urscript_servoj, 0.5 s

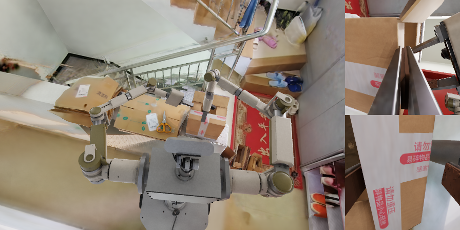R joints 0 81 -62 -65 -103 -25, 449 -127 260, -46 7 -88, -87 12 47, 84. L joints 15 71 -64 -156 51 0, 529 -43 260, -13 -95 -29, -4 -29 96, 0. Camera -161 49 1360, 48 2 -88, 9 -100 2
servoj([-0.0024, 1.4211, -1.0883, -1.1349, -1.7890, -0.4405]) # right
rq_move(0) # right
servoj([0.2608, 1.2359, -1.1092, -2.7225, 0.8958, 0.0032]) # left
rq_move(255) # left

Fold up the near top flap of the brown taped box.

servoj([0.0153, 1.3957, -1.1541, -1.1115, -1.7812, -0.3992]) # right
servoj([0.2607, 1.2359, -1.1092, -2.7225, 0.8968, 0.0032]) # left
